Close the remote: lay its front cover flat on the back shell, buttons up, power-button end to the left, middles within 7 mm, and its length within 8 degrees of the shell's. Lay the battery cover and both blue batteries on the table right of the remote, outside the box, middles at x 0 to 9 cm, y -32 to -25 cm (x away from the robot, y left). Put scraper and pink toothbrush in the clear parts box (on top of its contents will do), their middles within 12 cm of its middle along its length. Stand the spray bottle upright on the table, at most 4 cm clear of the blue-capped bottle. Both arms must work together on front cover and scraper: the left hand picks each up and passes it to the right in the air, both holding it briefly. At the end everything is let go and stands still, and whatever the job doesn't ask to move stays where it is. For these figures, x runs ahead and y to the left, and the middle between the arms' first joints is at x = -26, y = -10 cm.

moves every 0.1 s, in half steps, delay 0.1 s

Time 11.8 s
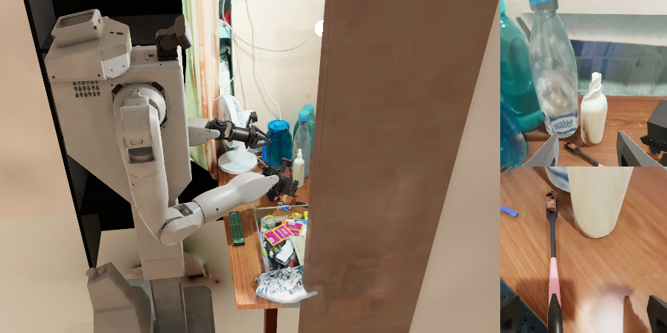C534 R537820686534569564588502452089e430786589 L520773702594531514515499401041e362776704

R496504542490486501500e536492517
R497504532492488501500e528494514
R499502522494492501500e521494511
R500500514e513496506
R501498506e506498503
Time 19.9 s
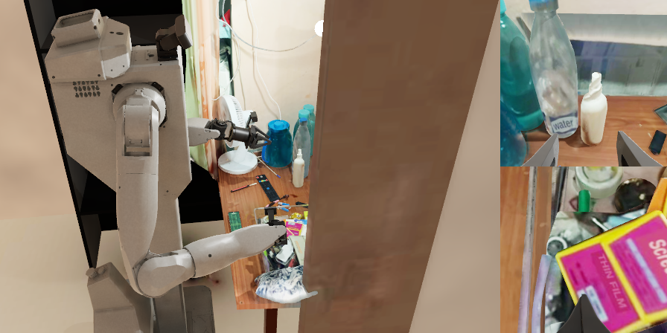C534 R519820606494574567600500509000e429770513 L520773702594531514515499401041e362776704

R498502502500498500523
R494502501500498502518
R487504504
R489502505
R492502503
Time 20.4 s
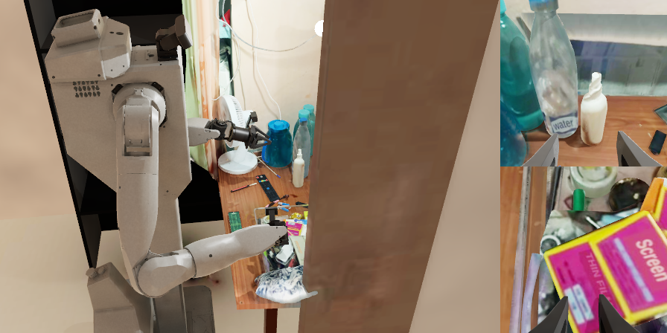C534 R520820605495574567600499508022e429770513 L520773702594531514515499401041e362776704

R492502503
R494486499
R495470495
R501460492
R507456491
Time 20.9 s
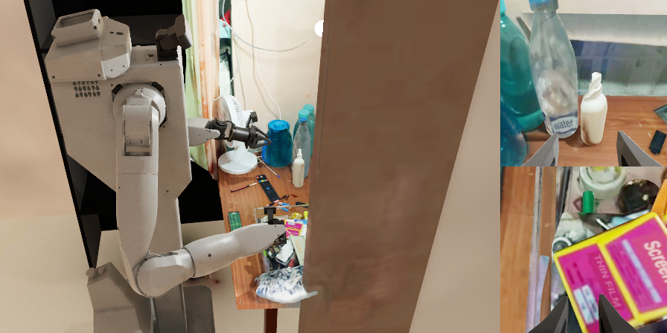C534 R517818605493575566600501509022e429769512 L520773702594531514515499401041e362776704

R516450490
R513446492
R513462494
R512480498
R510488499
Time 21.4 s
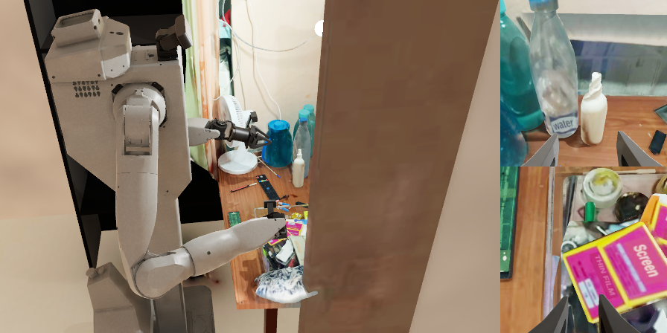C534 R517810603493575566600501509022e429767509 L520773702594531514515499401041e362776704

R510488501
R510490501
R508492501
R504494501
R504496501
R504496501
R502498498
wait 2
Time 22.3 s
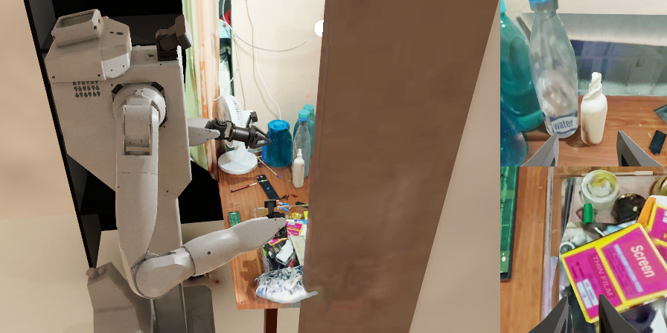C534 R518810603493575566600501509022e429767510 L520773702594531514515499401041e362776704

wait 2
R502500514507504497509
R504500529513506496509
R502502545517510496505
R499502561521512497500
R500504571523514497500
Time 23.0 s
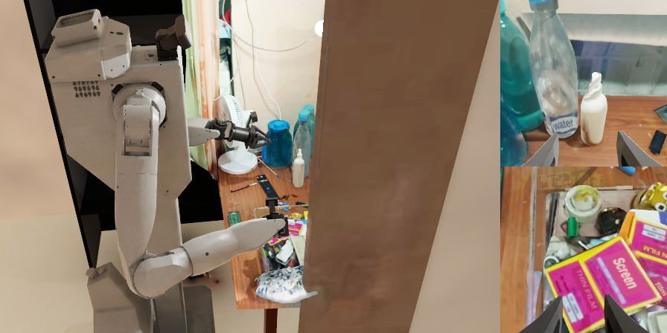C534 R521809608501570572600495503030e427770513 L520773702594531514515499401041e362776704

R503502575523516495500
R507500576519516495500
R505500576515516494500
R506500574509518493500
R503500575505518495500
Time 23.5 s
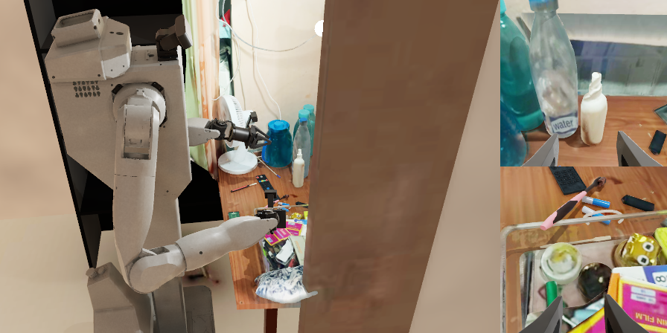C534 R524808625516557580599489488030e420778527 L520773702594531514515499401041e362776704

R499500577501516494500
R503498577499518492500
R503498575493518491500
R501500577489518490500
R497502576484518488500
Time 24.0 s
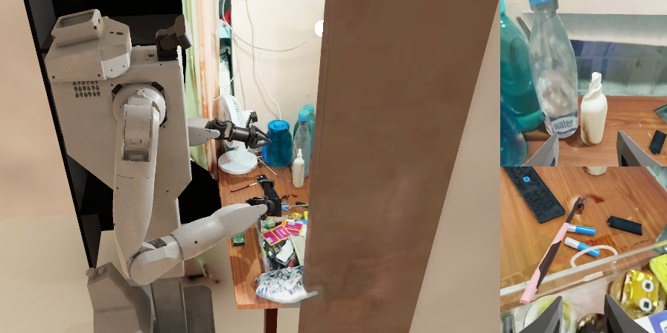C534 R525810642534558574594480472030e416783541 L520773702594531514515499401041e362776704

R500502571482518487500
R499498546491510493500
R499500538489510492500
R501508536481512489500
R494510540483510491500
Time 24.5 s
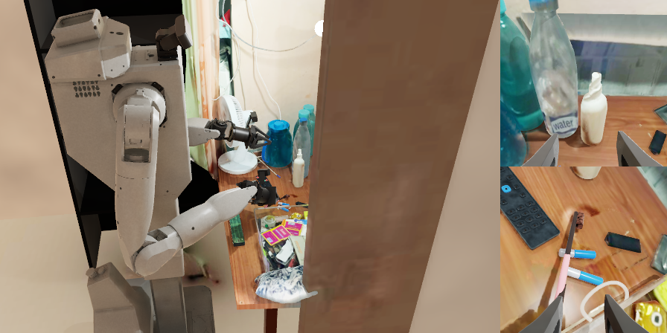C534 R525811654549564559587466464030e414786553 L520773702594531514515499401041e362776704

R492506539487506494500
R498506528487506494500
R501506520489506494500e486504544
R499506518491506495500e477504549
R493502521496504499500
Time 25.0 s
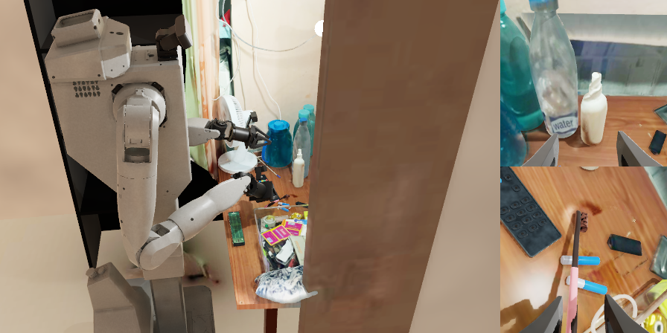C534 R525813660558567547582455464030e415787560 L520773702594531514515499401041e362776704

R487506520496502501500
R497504510e499500510 Le499498504
R499506510494504497500e500500512
R497504508e510500499 Le500500502
R496504514494502497500
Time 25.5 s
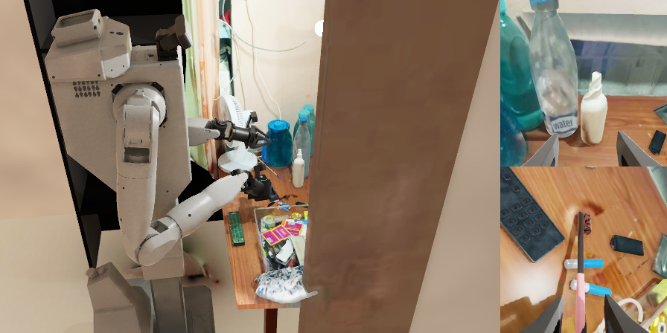C534 R523815662560568542580452463030e413787564 L520773702594531514515499401041e362776704

R498502512494500497500
R501502506
hold
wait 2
R507514497496502501500
R511524492493504505500
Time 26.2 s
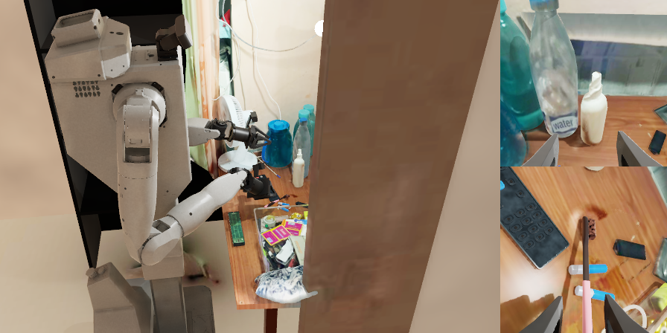C534 R523815664561568540579451464030e414787565 L520773702594531514515499401041e362776704

R511520494493502503500e504500513
R510512497496502501500
R508512499498502502500
R506514499497502504500
R507514495
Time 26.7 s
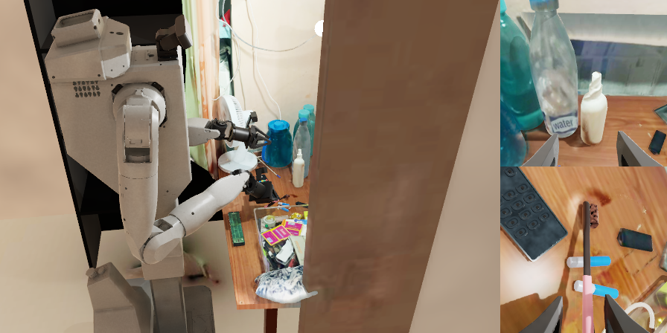C534 R525820663560572536580451465030e415788567 L520773702594531514515499401041e362776704

R508506497498502502500
R508506497e493500517
R508508499e491500517
R504506503
R498510502
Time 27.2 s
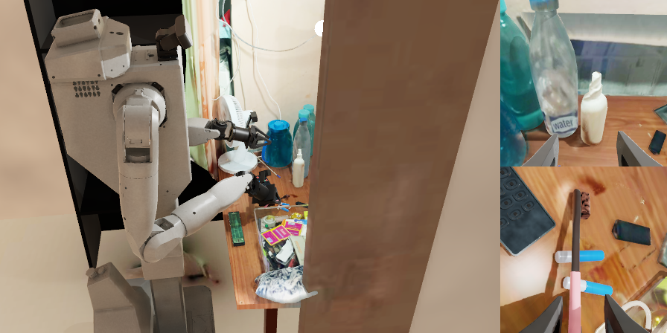C534 R528822661560573533579450465030e416788569 L520773702594531514515499401041e362776704

R498506502500498500471
R497502504500500500471
R498504502500500502484
R498504502500500502491
R496504501500500502491
